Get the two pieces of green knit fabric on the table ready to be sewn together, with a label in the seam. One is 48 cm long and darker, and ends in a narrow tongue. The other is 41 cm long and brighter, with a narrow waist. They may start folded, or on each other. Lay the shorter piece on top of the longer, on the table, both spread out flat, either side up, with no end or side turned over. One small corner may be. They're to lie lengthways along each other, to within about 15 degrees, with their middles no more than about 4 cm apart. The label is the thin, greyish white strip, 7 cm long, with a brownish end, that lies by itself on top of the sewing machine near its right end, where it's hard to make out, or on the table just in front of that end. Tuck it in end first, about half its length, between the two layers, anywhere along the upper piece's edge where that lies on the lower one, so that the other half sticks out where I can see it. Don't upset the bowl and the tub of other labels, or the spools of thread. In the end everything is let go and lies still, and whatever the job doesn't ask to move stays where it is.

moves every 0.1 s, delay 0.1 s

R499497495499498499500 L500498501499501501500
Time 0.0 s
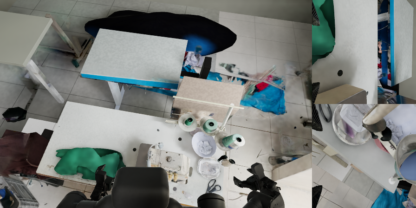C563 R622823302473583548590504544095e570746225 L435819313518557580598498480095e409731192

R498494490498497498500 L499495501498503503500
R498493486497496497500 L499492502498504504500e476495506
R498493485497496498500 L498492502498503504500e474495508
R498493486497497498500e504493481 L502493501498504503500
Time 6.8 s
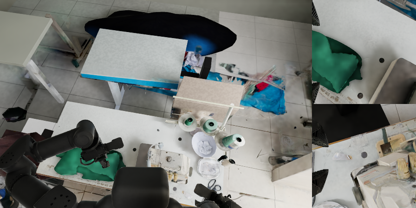C563 R556811267471594517550500586044e571712179 L428780320494597522536523410095e369699287

L497488508498505505500
L497488508499505506500
L497487504496507508500
L496484507496508508500
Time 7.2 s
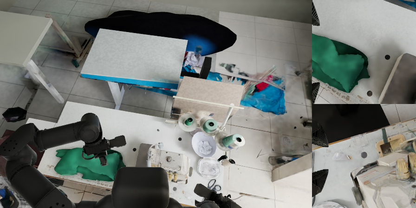C563 R556811267471594517550500587044e571712179 L427775321487598516525519405095e375686296

L496488508499505505500
Re504497500 L497489507499504505500
Re504497500 L497490503497506506500e517471512
L497487507498507507500
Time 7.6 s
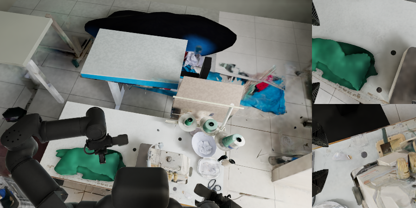C563 R556811267471594517550500587044e571712179 L426771323480597512516516403095e381676302

L497487505498506506500
L498490504497505505500
L497490504498504505500
L498491503498504505500
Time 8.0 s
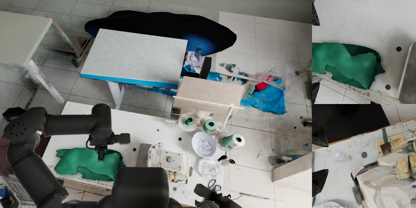C563 R556811267471594517550500587044e572712179 L425767324475596510509512401095e386668306

L498492503498504504500
L498493503499504504500
L498493502499504504500
L498495501499503503500e510482500
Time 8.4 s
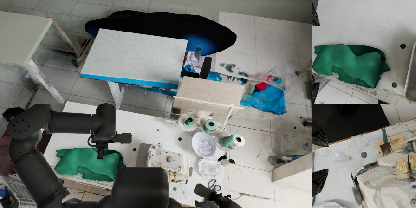C563 R556811267471594517550500587044e572712179 L424764324469595508502509400095e391661307

L499495502499502502500e509480499
L497494503499503503500
L498494502499503503500
L499496500498502502500
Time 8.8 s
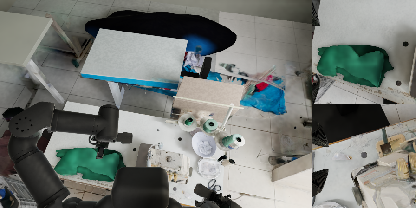C563 R556811267471594517550500587044e572712179 L424763325467594507499507400095e395655308

L499496501499502502500e513478498
L499495501499503503500e517473497
L495492504499503504500
L497494503499503503500
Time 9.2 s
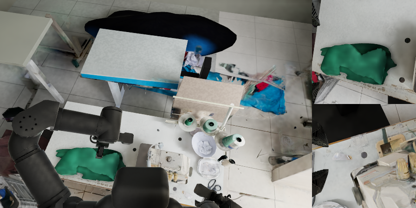C563 R556811267471594517550500587044e572712179 L424761325464593506496505400095e399650307

L499495501499502502500e514481496
L499496500499502502500e517477495
L496494503500502503500
L497497501
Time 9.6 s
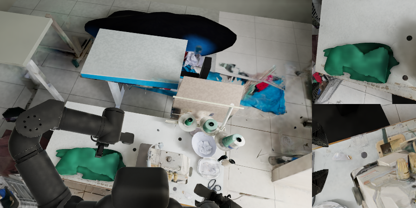C563 R556811267471594517550500587044e572712179 L423759326461592505493502400095e403644306

hold
hold
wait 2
R498505501
R496511502500501500500
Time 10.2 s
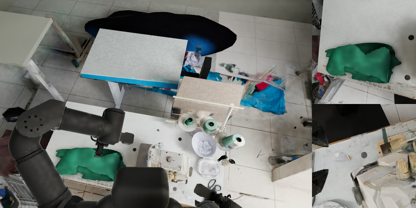C563 R555812267471594517550500587044e572712180 L423759326461592505492502400095e404643306

R496514503
R496514504500502499500
R495513504
R493513505
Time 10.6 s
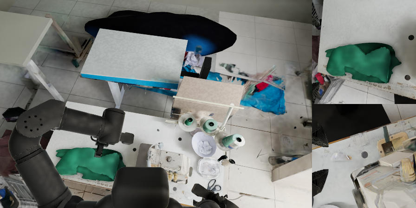C563 R554817267472595517552500586044e571715181 L423759326461592505492502400095e404643306

R496510504
R497510504500501500500
R497512504500502499500
R496514504
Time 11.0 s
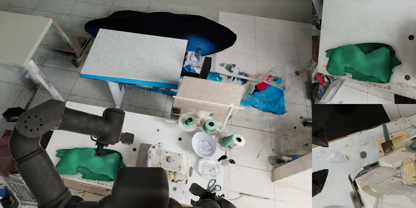C563 R552822268473595517553500585044e570719183 L423759326461592505492502400095e404643306

R494514504500501500500
R495514505499501499500
R495513505
R496508505
